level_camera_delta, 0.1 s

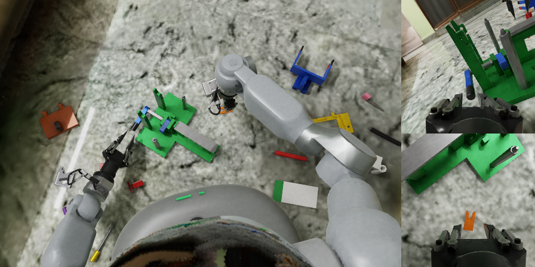R 79 1172 396, -3 100 5, -36 -5 93, 41. L -243 1198 292, 34 35 87, 75 46 -48, 27. Camera 1261, 0 97 24, 100 0 0

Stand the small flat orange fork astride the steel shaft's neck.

R500514502498509499501 L500500500500500500499
